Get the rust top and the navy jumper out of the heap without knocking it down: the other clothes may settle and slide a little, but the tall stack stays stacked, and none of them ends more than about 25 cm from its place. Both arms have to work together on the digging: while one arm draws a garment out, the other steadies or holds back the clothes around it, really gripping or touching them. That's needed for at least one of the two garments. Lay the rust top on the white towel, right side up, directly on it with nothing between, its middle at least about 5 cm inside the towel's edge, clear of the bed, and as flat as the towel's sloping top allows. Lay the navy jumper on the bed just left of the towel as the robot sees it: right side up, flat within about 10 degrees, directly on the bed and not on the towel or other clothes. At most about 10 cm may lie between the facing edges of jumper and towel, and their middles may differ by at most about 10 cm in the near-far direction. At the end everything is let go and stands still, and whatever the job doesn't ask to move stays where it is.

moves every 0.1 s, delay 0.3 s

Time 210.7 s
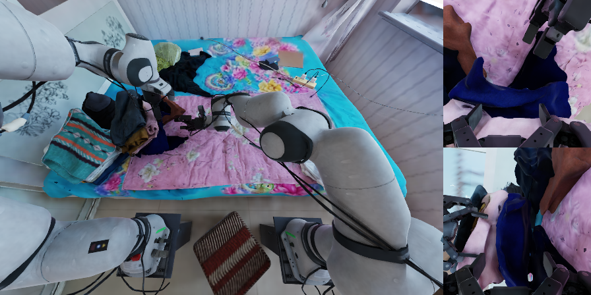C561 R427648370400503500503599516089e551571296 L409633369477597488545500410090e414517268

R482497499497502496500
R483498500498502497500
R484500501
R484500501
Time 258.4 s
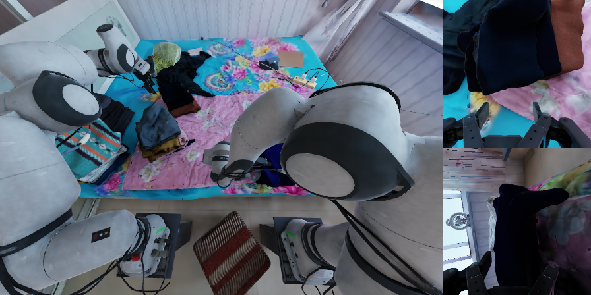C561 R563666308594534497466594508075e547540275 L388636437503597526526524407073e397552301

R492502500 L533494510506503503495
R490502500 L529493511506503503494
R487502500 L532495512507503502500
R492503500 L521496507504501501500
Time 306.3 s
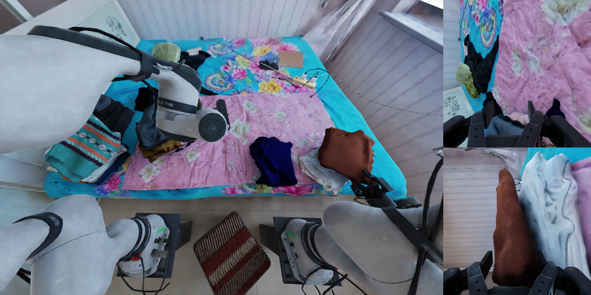C561 R666652295482503598499600497071e648540253 L473618355476567570521574437058e418509241

R503500477
R504499474
R505498469
R505497468
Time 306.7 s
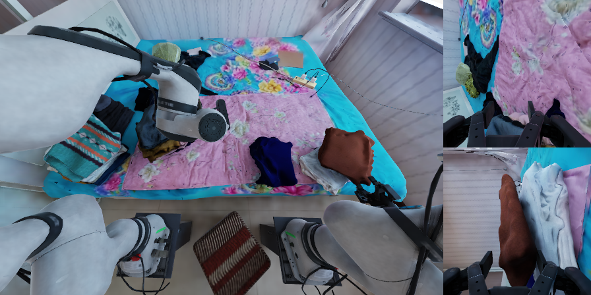C561 R668651286482503598499600497071e651541250 L473618355476567570521574437058e418509241

R504493470
R504490475
R502492484
R502481484500499500517
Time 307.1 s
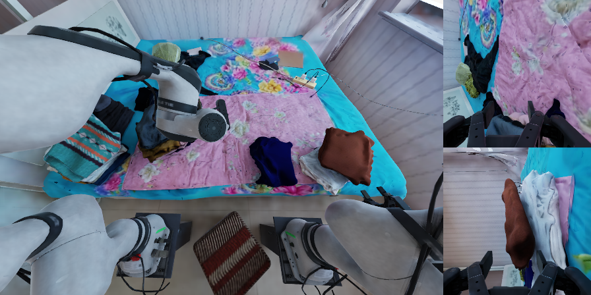C561 R670650274483502598499600497071e653542246 L473618355476567570521574437058e418509241

R502468481500499500517
R503473485500499500514
R500490495
R496506503
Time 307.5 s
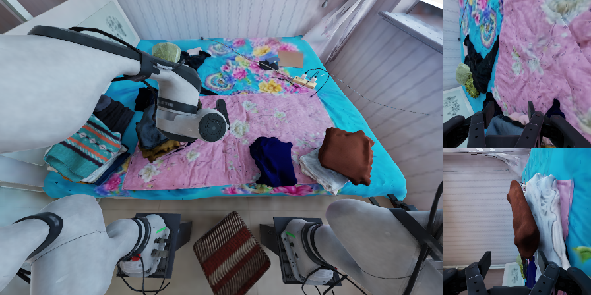C561 R672642266482502598500600498085e653540243 L473618355476567570521574437058e418509241

R498505502
R502499499
R502498499
R500500500
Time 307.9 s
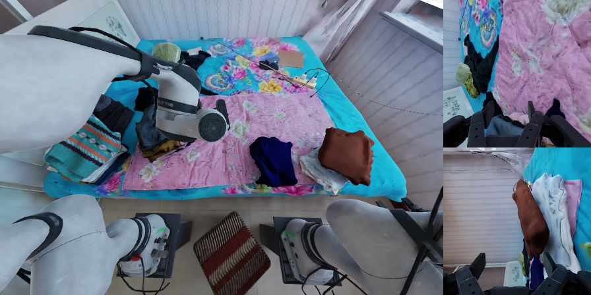C561 R671640265481502598499600497089e650537241 L473618355476567570521574437058e418509241

hold
hold
hold
hold
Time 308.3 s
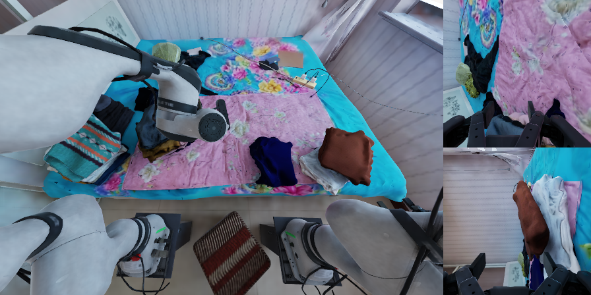C561 R672640265481502598500600498089e650537241 L473618355476567570521574437058e418509241

hold
hold
hold
hold
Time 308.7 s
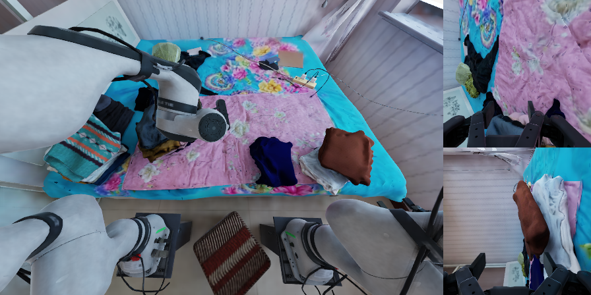C561 R672640265481502598499600498089e650537241 L473618355476567570521574437058e418509241

hold
hold
hold
hold
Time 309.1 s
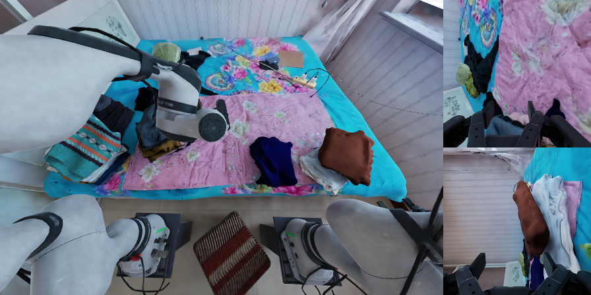C561 R672640265481502598499600498089e650537241 L473618355476567570521574437058e418509241

done
